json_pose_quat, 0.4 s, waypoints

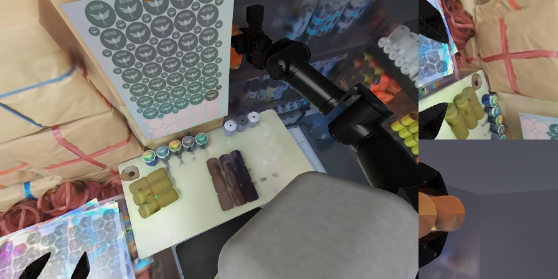R 817 -315 297, 94 -6 -34, -7 -100 0, 53. L 276 443 229, 77 -31 -56, -38 -92 -2, 92. Camera 161 70 866, 39 -17 -91, -40 -92 0
{"right": {"position": [0.817, -0.315, 0.297], "rotation": [0.018, 0.818, -0.027, 0.574], "gripper": 0.053}, "left": {"position": [0.276, 0.443, 0.229], "rotation": [0.084, 0.865, -0.175, 0.463], "gripper": 0.092}}

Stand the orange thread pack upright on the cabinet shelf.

{"right": {"gripper": 0.072}}
